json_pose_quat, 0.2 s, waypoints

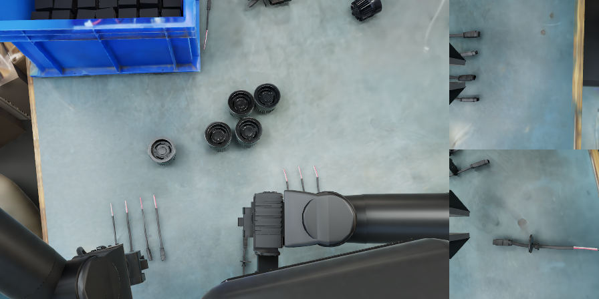R 217 -36 57, 8 0 -100, 20 98 1, 19. L 184 236 64, 10 0 -99, -3 100 0, 19. Camera 164 47 955, 24 -5 -97, -19 -98 0
{"right": {"position": [0.217, -0.036, 0.057], "rotation": [0.042, 0.101, 0.994, 0.002], "gripper": 0.019}, "left": {"position": [0.184, 0.236, 0.064], "rotation": [0.050, -0.013, 0.999, 0.001], "gripper": 0.019}}

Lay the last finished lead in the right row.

{"right": {"position": [0.193, -0.006, 0.054], "rotation": [0.006, 0.111, 0.994, 0.005], "gripper": 0.020}, "left": {"gripper": 0.020}}
